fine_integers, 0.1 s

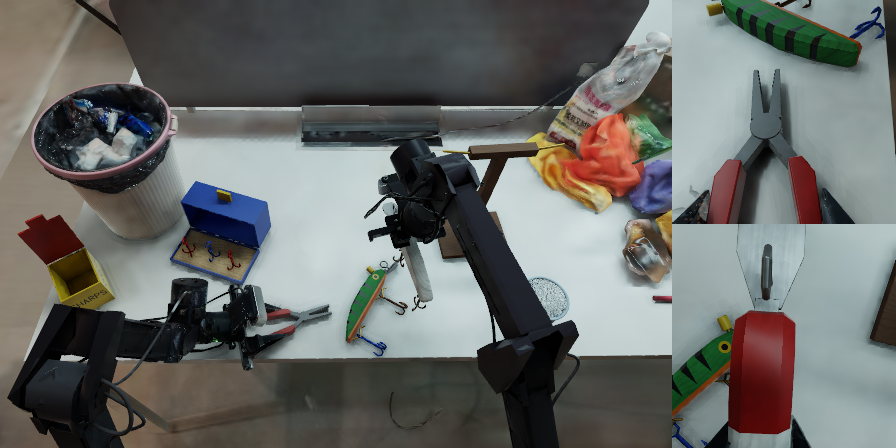R 457 -110 161, 21 6 -98, 31 -95 1, 24. L 342 133 18, 30 -85 -43, -94 -33 1, 52. Camera -1 6 867, 57 2 -82, 5 -100 1
45714,-10989,16127,-30547,-4918,-3413,2391,34218,13332,1768,18281,-12821,11413,5210

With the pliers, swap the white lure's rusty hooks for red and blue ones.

45732,-10983,16149,-30546,-4910,-3419,0,35278,11859,5821,18186,-12797,11406,4850
